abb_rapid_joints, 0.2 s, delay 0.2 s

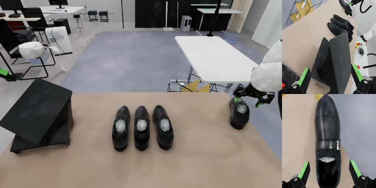R joints 31 -7 -42 -136 -13 142 29, 527 -526 103, 18 -10 -98, -48 -88 0, 87. L joints 41 40 -3 -59 -49 60 71, 580 598 240, -6 -89 -46, -61 -34 72, 88. Camera -5 26 597, 78 -2 -62, -3 -100 1
T_ROB_R: MoveAbsJ [31.0,-7.4,-42.2,-135.5,-12.9,141.8,29.2], vmax, fine, tool0;
T_ROB_R: g_MoveTo 87.2;
T_ROB_L: MoveAbsJ [40.9,40.0,-3.0,-59.5,-48.5,60.4,70.7], vmax, fine, tool0;
T_ROB_L: g_MoveTo 87.6;

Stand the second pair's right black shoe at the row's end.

T_ROB_R: MoveAbsJ [31.6,2.8,-43.4,-135.6,-1.7,149.5,20.7], vmax, fine, tool0;
T_ROB_R: g_MoveTo 87.6;
T_ROB_L: g_MoveTo 87.5;
